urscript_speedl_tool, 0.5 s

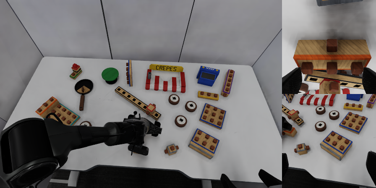R 260 469 64, -15 53 83, 99 10 12, 99. L 16 643 286, 16 86 49, -96 1 29, 77. Camera 695, 0 83 56, 100 0 0

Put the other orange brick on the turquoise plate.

speedl(in_tool([0.000, 0.000, 0.000, 0.00, 0.00, 0.00]), a=5) # right
rq_move(0) # right
speedl(in_tool([-0.021, 0.068, -0.061, -0.14, 0.01, -0.24]), a=5) # left
rq_move(162) # left
